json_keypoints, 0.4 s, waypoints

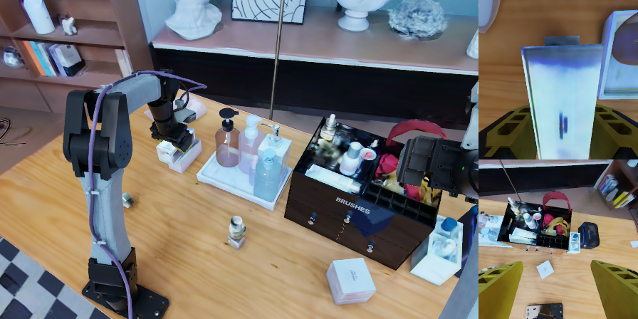R 260 -272 391, 70 -5 -71, 0 -100 7, 93. L 405 333 91, 15 -1 -99, -7 -100 0, 50. Camera -110 -101 705, 63 27 -72, 40 -92 0
{"right": {"points": [175.9, -266.1, 476.4, 259.7, -215.9, 386.8, 260.1, -328.3, 395.1]}, "left": {"points": [386.5, 334.4, 209.3, 402.4, 298.4, 90.6, 407.2, 368.6, 90.8]}}

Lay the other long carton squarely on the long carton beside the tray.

{"right": {"points": [175.8, -266.1, 476.3, 259.6, -215.8, 386.6, 259.9, -328.5, 394.8]}, "left": {"points": [405.5, 330.2, 210.6, 426.6, 315.7, 92.5, 429.0, 344.3, 92.9]}}
